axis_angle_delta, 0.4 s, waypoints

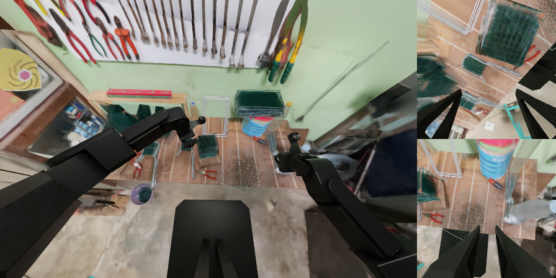R 417 -274 235, 53 4 -85, 8 -100 1, 29. L 536 137 200, 8 -3 -100, -88 -47 -6, 99. Base. Camera 218 23 733, 50 1 -86, 1 -100 -1

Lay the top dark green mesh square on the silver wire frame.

right position: 0.0 0.0 0.0; rotation: -0.62 0.48 -0.62 0.1; gripper: 3.0
left position: 0.3 -10.6 -1.2; rotation: 0.12 0.23 -0.97 15.5; gripper: 10.0
